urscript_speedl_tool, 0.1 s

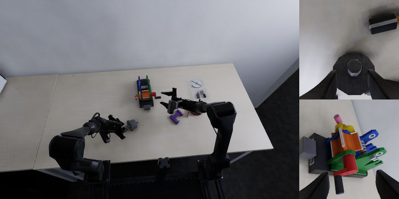R 75 886 577, -81 31 50, 9 -78 62, 57. L -162 937 402, 44 85 29, -55 0 84, 39. Camera 1005, -1 84 54, 100 1 0

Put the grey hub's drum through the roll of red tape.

speedl(in_tool([0.000, 0.000, 0.000, 0.00, 0.00, 0.00]), a=5) # right
rq_move(110) # right
speedl(in_tool([0.001, -0.001, 0.030, 0.00, 0.00, 0.00]), a=5) # left
rq_move(153) # left
